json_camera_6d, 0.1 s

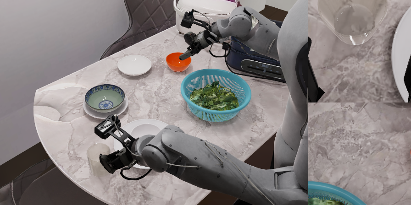R 107 -202 1264, -79 32 52, 22 -64 73, 121. L -118 155 976, -59 18 78, 61 -53 59, 76. Camera 875, 0 -75 -66
{"right": {"position": [0.107, -0.202, 1.264], "rotation": [-0.574, -0.694, -0.434, 0.223, -0.643, 0.733], "gripper": 0.121}, "left": {"position": [-0.118, 0.155, 0.976], "rotation": [-0.525, -0.826, -0.206, 0.610, -0.534, 0.585], "gripper": 0.076}}

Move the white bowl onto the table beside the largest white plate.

{"right": {"position": [0.107, -0.202, 1.264], "rotation": [-0.574, -0.694, -0.434, 0.223, -0.643, 0.733], "gripper": 0.121}, "left": {"position": [-0.091, 0.144, 0.992], "rotation": [-0.568, -0.808, -0.158, 0.659, -0.562, 0.500], "gripper": 0.034}}
